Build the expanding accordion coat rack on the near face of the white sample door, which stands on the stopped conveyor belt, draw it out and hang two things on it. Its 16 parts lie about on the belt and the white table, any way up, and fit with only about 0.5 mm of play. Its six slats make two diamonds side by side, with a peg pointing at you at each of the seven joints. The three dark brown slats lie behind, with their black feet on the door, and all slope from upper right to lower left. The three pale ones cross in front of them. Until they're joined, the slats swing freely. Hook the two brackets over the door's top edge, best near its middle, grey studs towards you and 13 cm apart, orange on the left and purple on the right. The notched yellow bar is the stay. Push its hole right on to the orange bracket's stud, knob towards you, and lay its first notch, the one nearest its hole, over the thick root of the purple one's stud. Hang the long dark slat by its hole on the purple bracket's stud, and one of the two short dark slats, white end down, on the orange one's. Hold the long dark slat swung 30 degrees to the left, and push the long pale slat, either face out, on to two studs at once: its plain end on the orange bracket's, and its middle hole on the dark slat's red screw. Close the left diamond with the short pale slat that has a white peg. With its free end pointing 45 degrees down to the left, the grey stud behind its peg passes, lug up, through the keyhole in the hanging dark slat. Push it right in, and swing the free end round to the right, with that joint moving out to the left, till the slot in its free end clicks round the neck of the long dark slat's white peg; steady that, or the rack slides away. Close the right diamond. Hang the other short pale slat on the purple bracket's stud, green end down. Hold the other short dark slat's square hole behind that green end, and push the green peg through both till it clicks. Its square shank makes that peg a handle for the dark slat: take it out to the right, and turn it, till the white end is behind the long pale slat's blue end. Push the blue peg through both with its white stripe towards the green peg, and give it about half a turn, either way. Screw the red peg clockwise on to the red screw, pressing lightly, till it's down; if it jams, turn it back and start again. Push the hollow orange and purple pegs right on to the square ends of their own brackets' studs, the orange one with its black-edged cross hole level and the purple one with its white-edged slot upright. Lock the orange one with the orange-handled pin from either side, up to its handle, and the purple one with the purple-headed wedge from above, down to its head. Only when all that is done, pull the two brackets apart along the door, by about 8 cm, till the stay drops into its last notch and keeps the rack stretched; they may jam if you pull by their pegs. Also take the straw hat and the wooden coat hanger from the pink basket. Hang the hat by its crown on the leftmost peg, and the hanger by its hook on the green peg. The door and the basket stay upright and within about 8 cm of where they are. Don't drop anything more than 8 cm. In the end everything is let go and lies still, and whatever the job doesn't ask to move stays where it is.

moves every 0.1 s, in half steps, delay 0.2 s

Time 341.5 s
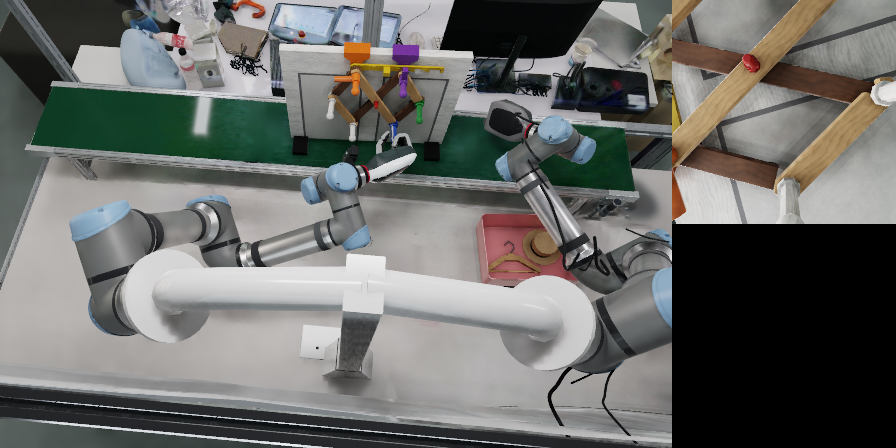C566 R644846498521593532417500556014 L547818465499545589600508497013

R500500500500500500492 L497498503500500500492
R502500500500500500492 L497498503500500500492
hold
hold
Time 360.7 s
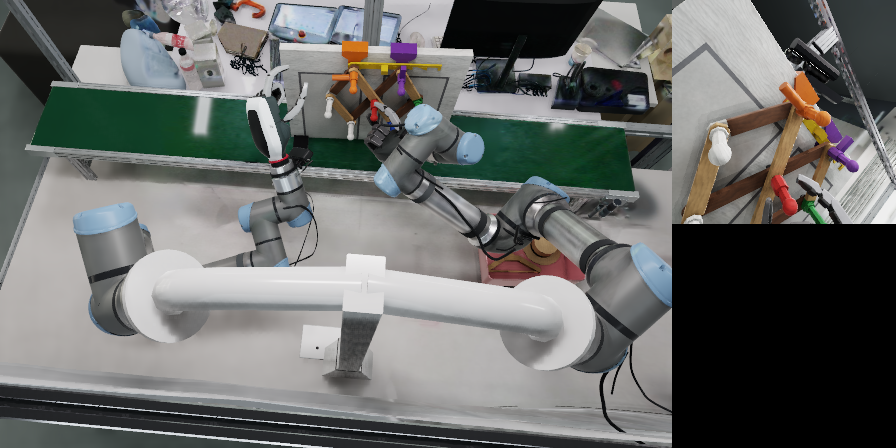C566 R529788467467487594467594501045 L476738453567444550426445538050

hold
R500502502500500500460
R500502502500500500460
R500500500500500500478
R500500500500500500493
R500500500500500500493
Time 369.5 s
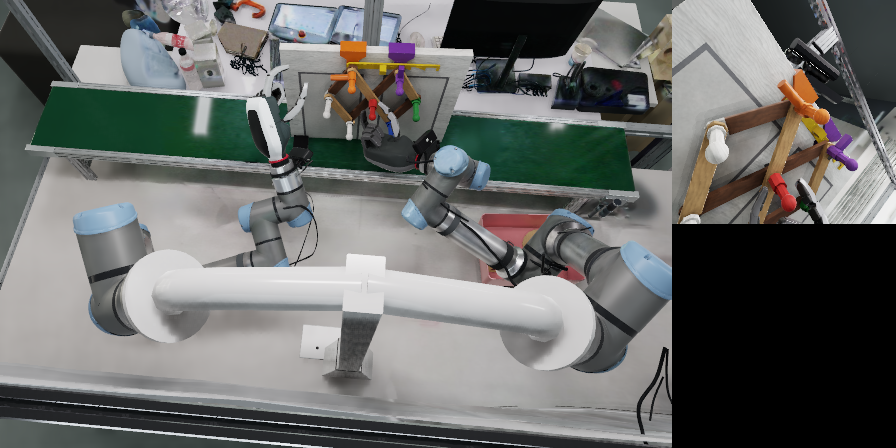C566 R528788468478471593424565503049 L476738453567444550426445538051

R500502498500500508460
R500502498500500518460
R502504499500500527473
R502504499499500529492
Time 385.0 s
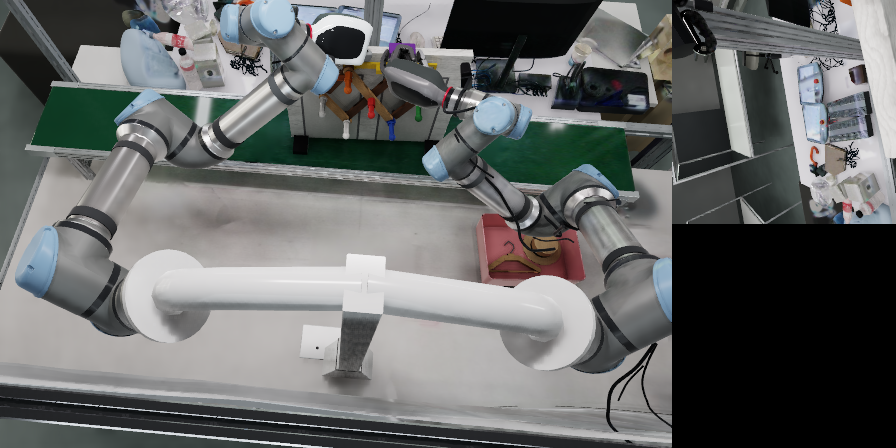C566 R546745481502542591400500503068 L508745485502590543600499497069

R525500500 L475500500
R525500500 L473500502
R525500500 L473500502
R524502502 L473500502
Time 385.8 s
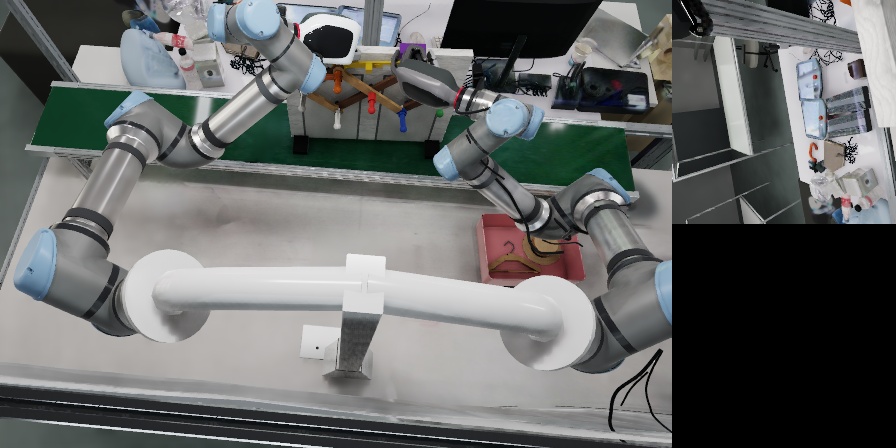C566 R553745481502542591400500503068 L501745485502590543600500497069

R510502500 L487500501
R508502500 L491500502
R506500501 L492500500
R506500501 L492500500
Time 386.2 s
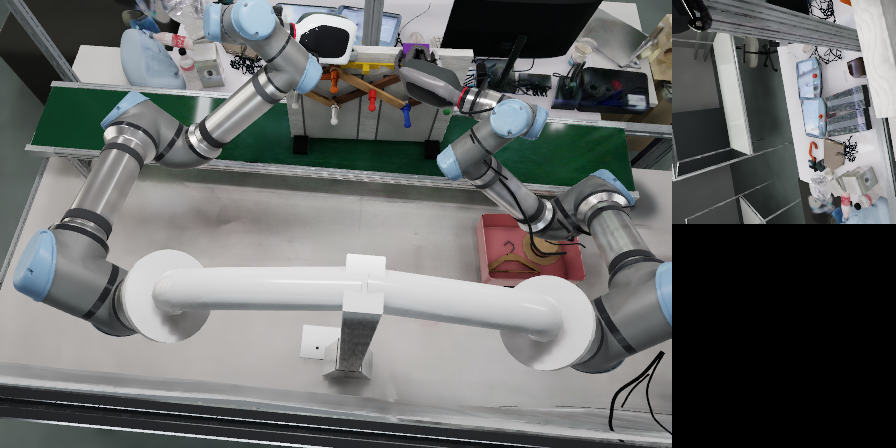C566 R555745481502542591400500503068 L500745485502590543600499497069

R504500501 L492500500
R504500501 L493500503
R504500501 L493500503
R504500501 L493500503
L494500501
L494500501
L494500501
L494500501
L494500501
R502500500500500500525 L494500501500498502524
R502500500500500500525 L496500501500498502524
R500500500500500500519 L498498500500498502519
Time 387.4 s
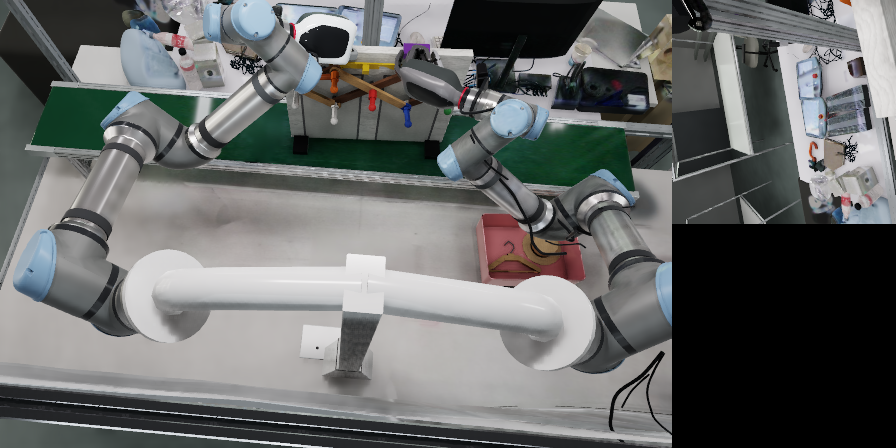C566 R555745481502542591400500503069 L500745485502590543600500497069

R498496501500500500505 L504494501500500500506
R495494497 L506490499500500500505
R493490494 L506486499500500500505
R493476476 L505460489500500500505
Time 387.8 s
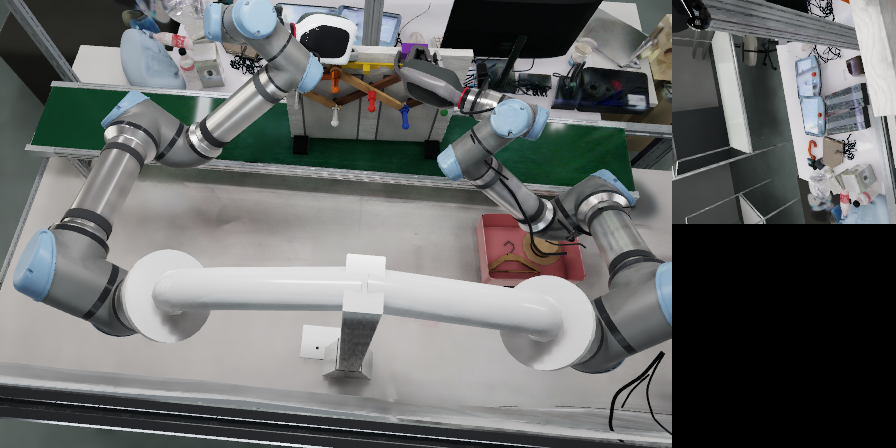C566 R555745481503542591400500503080 L500745485501591542600500497079

R493462459 L500440484500500500505
R494458455 L496436481500500500505
R496464464 L497448485502500500505
R498480481 L497470493502498500505
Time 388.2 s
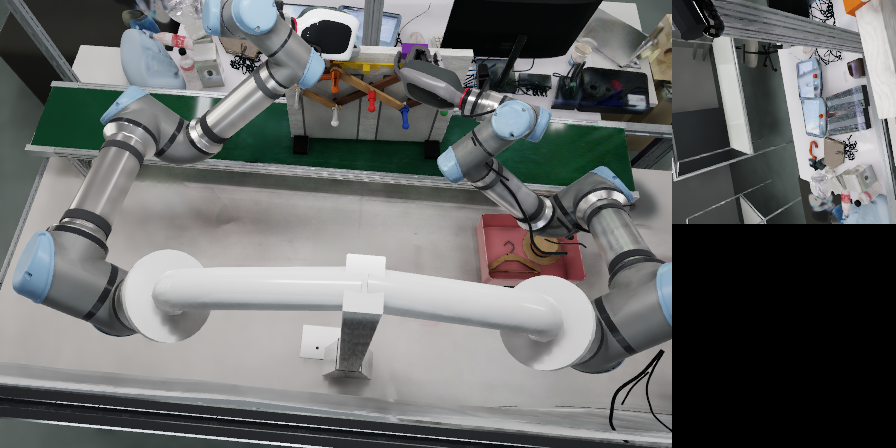C566 R554740475503542591400500503080 L501737482501591542600500497079

R498490491 L499484498
L498496501
L498496501
hold
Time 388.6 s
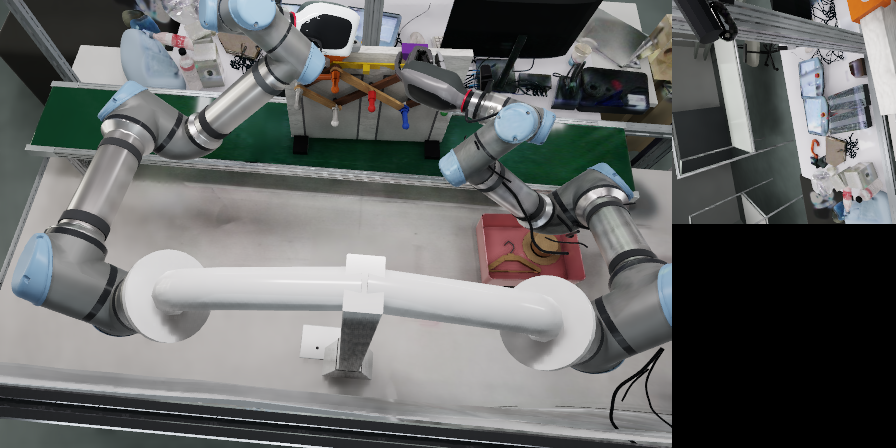C566 R554738473503542591400500503080 L500734481501591543600500497079

hold
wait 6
R509504478498502500513 L510482482490492489500
R521508456496504501513 L521462464482484481500
R545526414490510500508 L533420428464474463500
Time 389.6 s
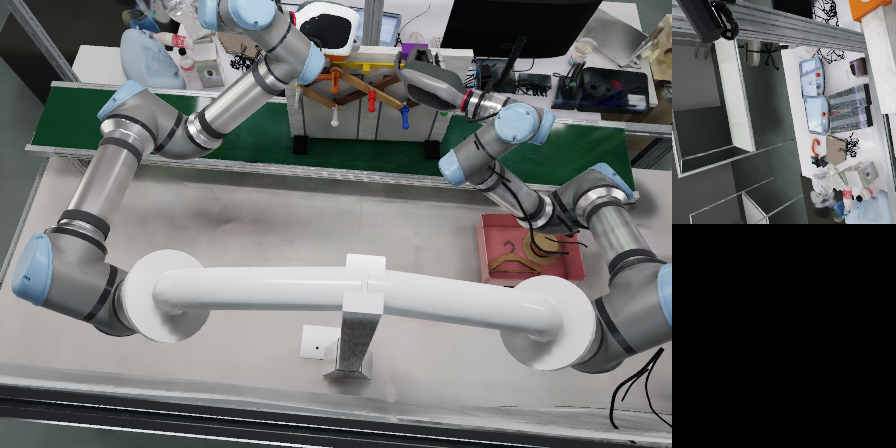C566 R554738473503542591400500503084 L500733481501591542600499499080

R564544392484512498500 L536394408454470452500
R582568388486514491500 L544374393441468445500
R589584402489512487500 L549374396437472446500
R595604426498508475500 L543394420444480458500
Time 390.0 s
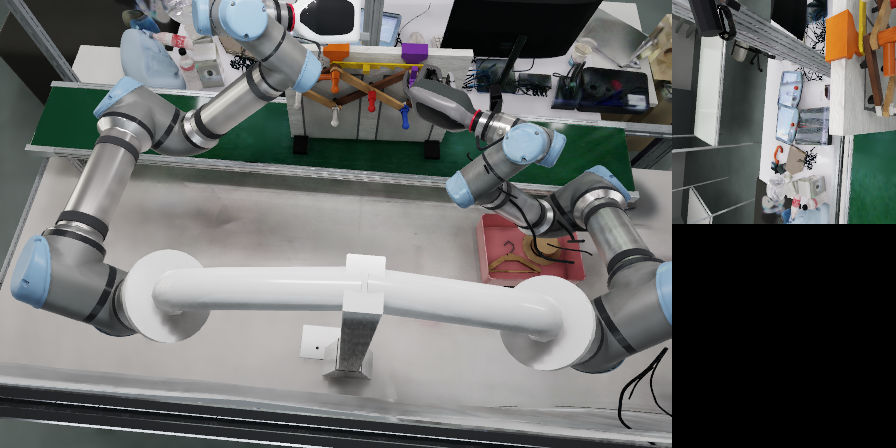C566 R564744455509549587400502509089 L507717466521596519595475520080

R599610439503506468500 L535416440456486467500
R603616456514500450500 L519458474479494485500
R603618463520496441500 L509482488491498494500
R598614469528484426500
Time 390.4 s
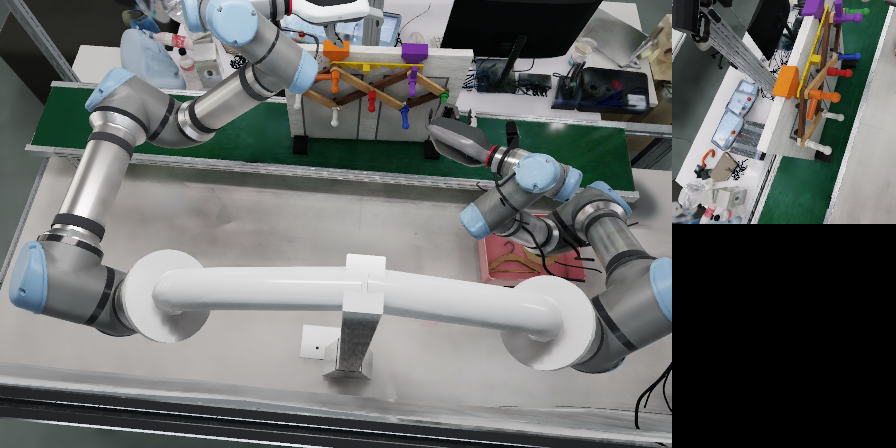C566 R581763443522544587403520514089 L513700454542591494585464539080

R591608472529478420500
R575592477531470413500
R563582476531466413500
R545570476530458415500
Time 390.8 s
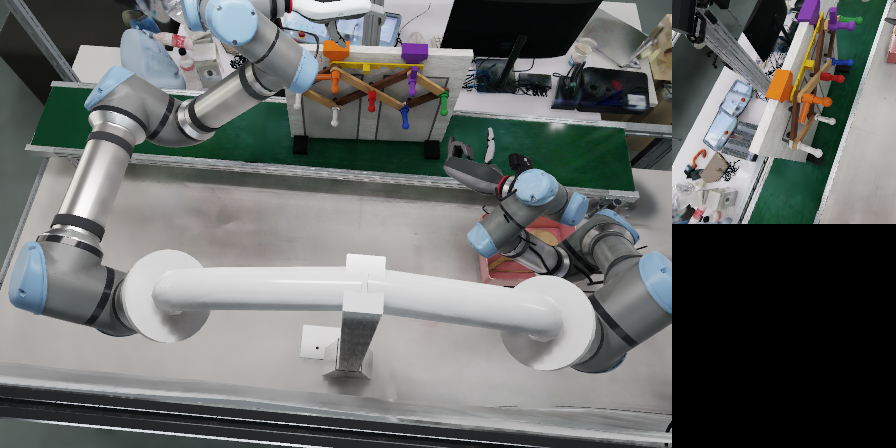C566 R597782438525516596422562510089 L513700454541591494585464538080

R537568474528454416500
R527564471524450415500
R523566471522450417500
R522566468519448418500
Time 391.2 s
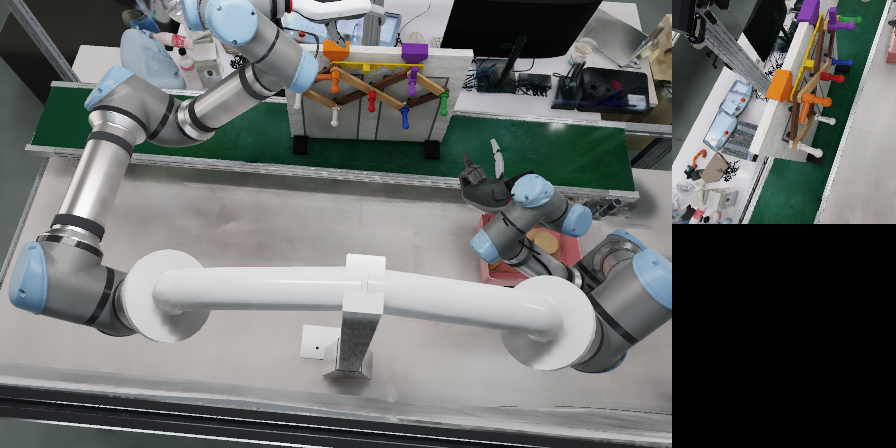C566 R604794434498490600462592508089 L513700454541591494585464538080

R522570466517446420500
R528574461511442418500
R530576460507442417500
R542576461503440418500
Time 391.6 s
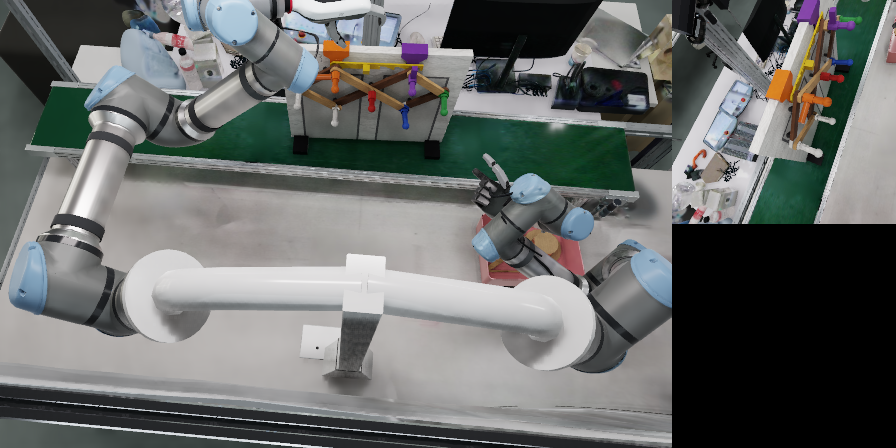C566 R607806428459491591508599514089 L513700454541591494585464538080

R550576460500440420500
R568578463494440421500
R577576461490442420500
R598574466484444420500
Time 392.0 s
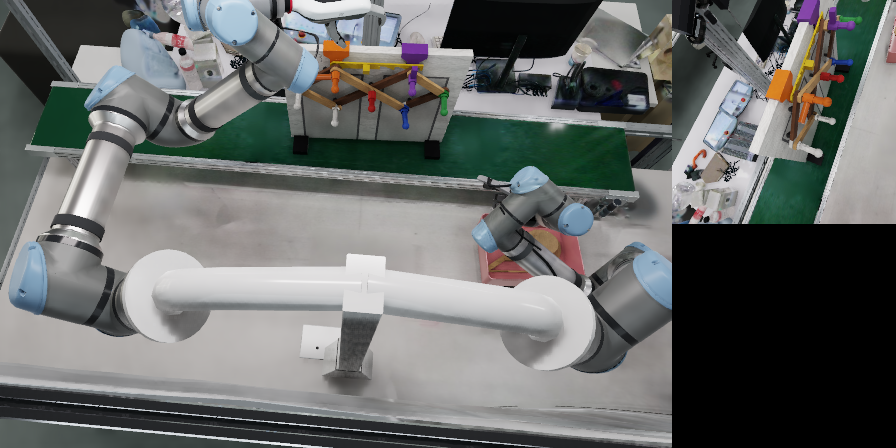C566 R615820421430519569548584526089 L513700454541591494585464538080

R606570467479446421500
R627568474473452422500
R635566476469456423500
R641570486467468429500
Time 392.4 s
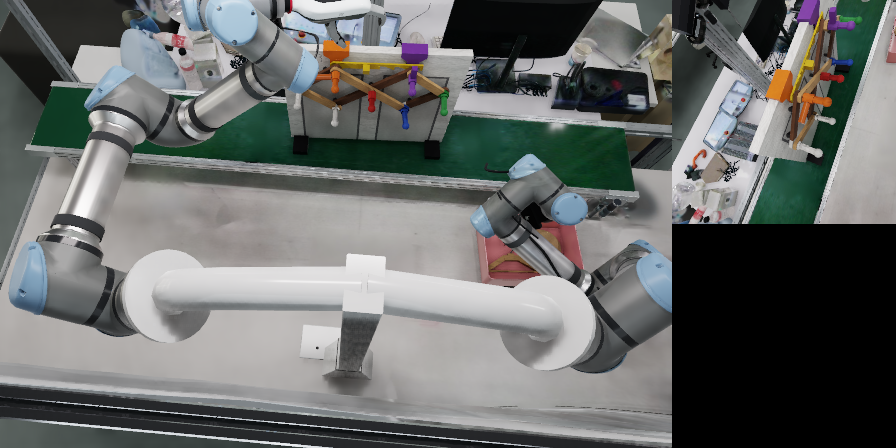C566 R633833415431561539573557539089 L513700454541591494585464538080

R638576489466476435500
R627592495470488444500
R620602495473494448500
R604618496481498457500
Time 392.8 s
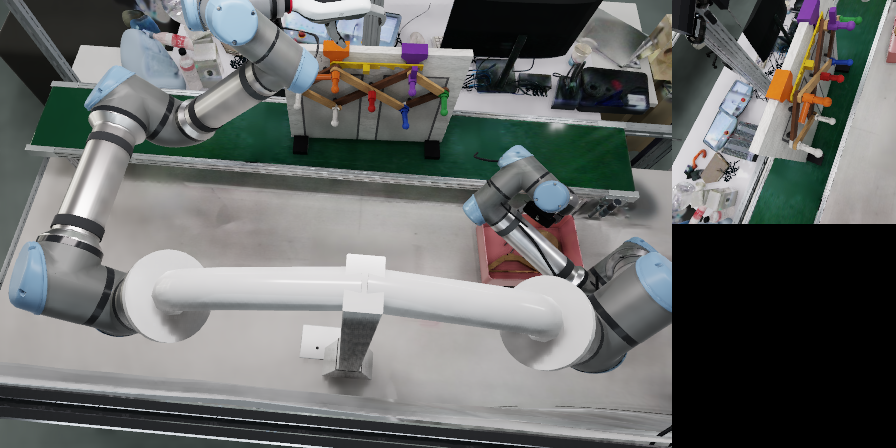C566 R658847413460591513585531543089 L513700454541591494585464538080

R598626492485500459500
R581634488490500463500
R575638485492498463500
R551614485496496472500
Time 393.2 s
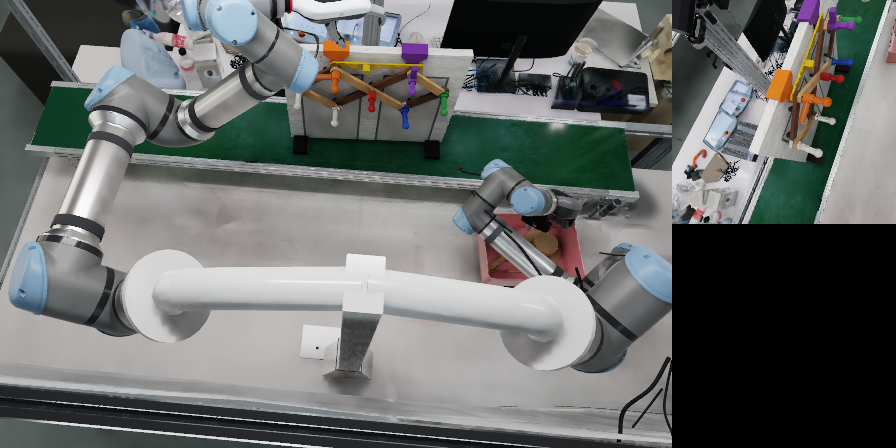C566 R675869412485599503590513541089 L513700454541591494585464538080

R538586486497496479500
R516540493498498489500
R510518494
hold
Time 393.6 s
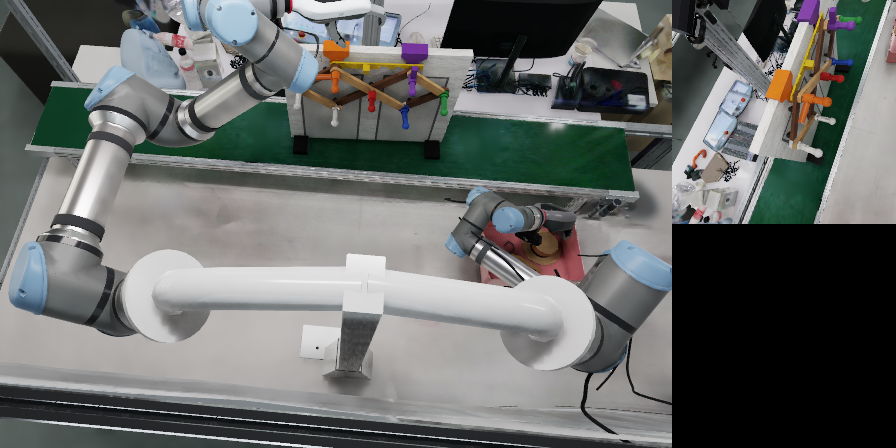C566 R683886410500600500590500543089 L513700454541591494585464538080

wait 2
R512504493
R522508487
R529522482
R527532482
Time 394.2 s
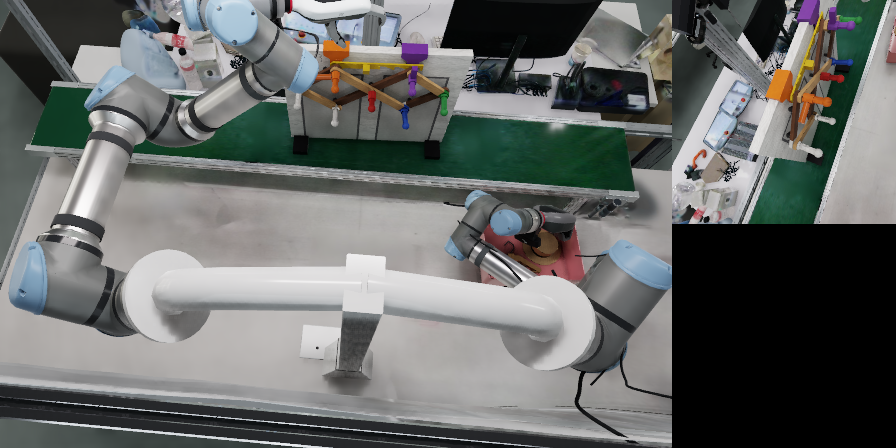C566 R684887409500600500590500543089 L513700454541591494585464538080

R517544488
R510548494
R502540499
R500530500
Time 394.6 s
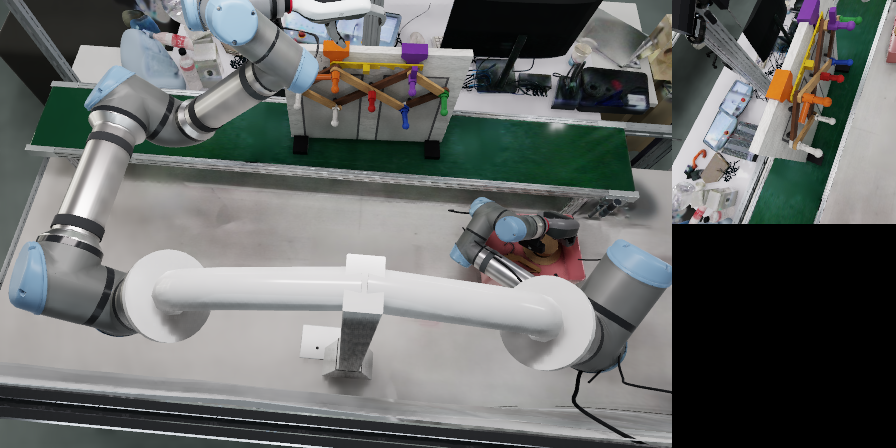C566 R688893406500600500590500543089 L513700454541591494585464538080

R500514502
R500506502
hold
hold
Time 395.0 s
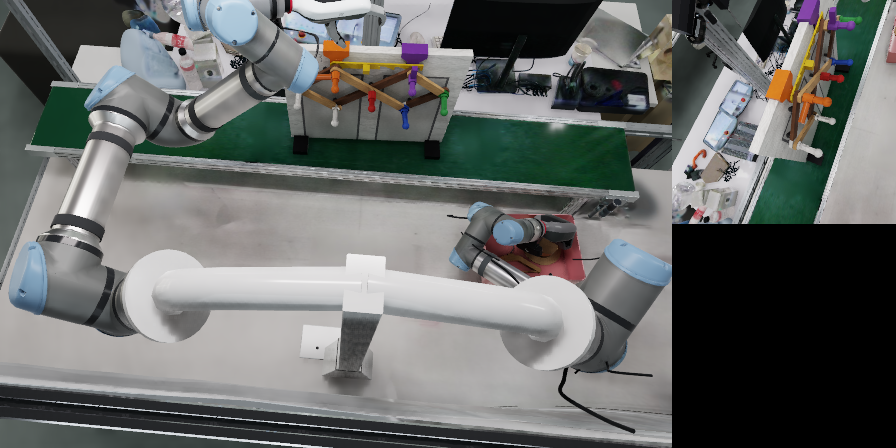C566 R688897406500600500590500543089 L513700454541591494585464538080

hold
R500500500500500500460
R500500500500500500460
R500500500500500500460
R500500500500500500460
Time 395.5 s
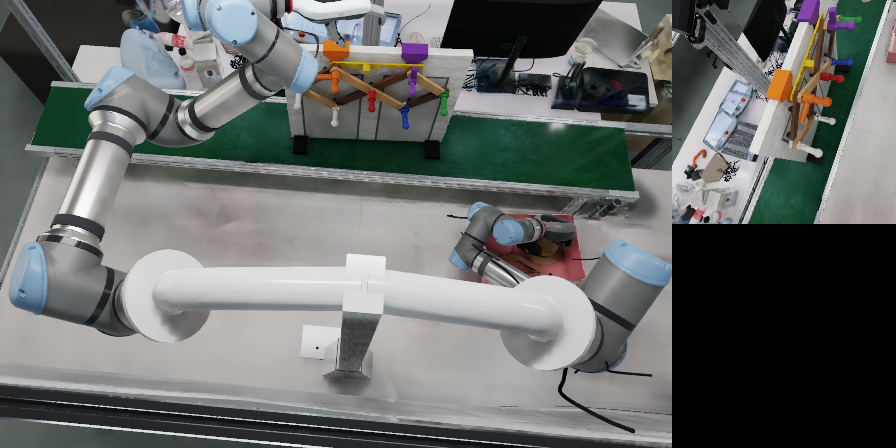C566 R688897406500600500590500543081 L513700454541591494585464538080

R500500500500500500460
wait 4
R500486500
R500474500
R502448500
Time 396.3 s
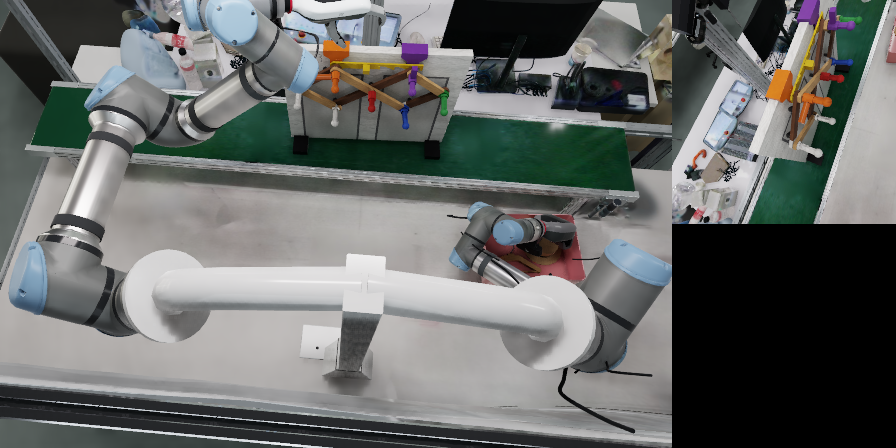C566 R688897406500600500590500543081 L513700454541591494585464538080

R502432499
R493420494502500500490
R484420488503502503490
R447424473509506506490
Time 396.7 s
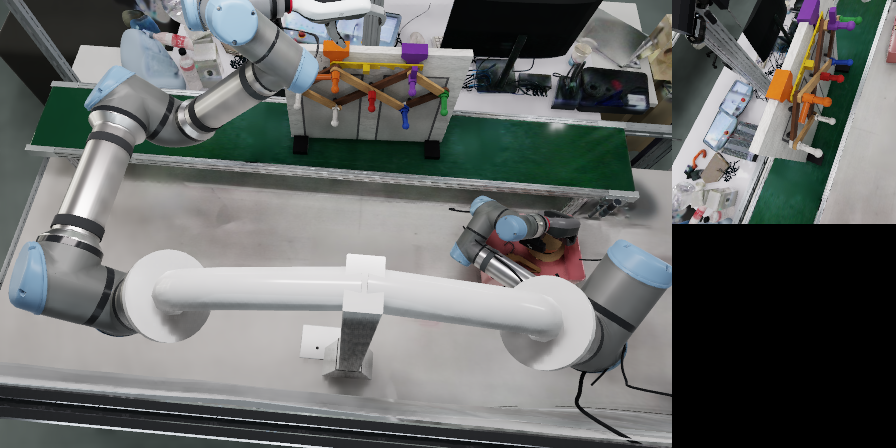C566 R687886407500600501590500543081 L513700454541591494585464538080

R417426460514510509490
R383432454522512513490
R374432460525514516490
R367430473528516521490
